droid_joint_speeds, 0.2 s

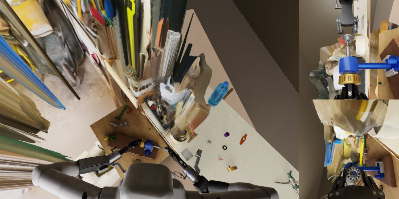R joints 26 75 -102 -117 137 -21 50, 273 -107 97, 69 73 -2, -3 1 -100, 36. L joints -45 67 110 -107 41 7 47, 318 85 98, 59 -81 -1, -1 0 -100, 24. Camera 37 12 1202, 47 2 -88, 5 -100 1

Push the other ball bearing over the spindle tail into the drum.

[0.00, -0.04, 0.00, -0.01, 0.00, -0.04, -0.04, 1.00, 0.00, 0.00, 0.00, 0.00, 0.00, 0.00, 0.00, 1.00]
